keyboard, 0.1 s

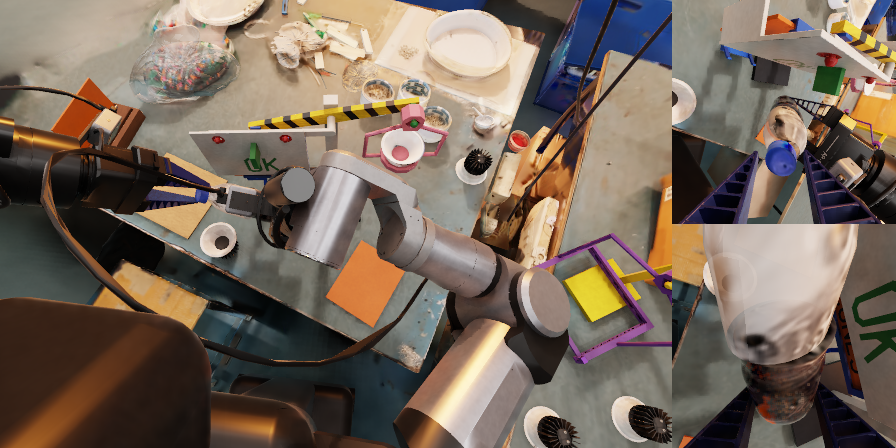R -106 580 243, -43 84 34, 17 -30 94, 49. L -219 471 229, 64 73 24, 69 -69 23, 43. Camera 762, 0 94 35, 100 0 0

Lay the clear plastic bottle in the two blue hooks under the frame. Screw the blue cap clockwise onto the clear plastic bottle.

R> x12 L> a1 z2
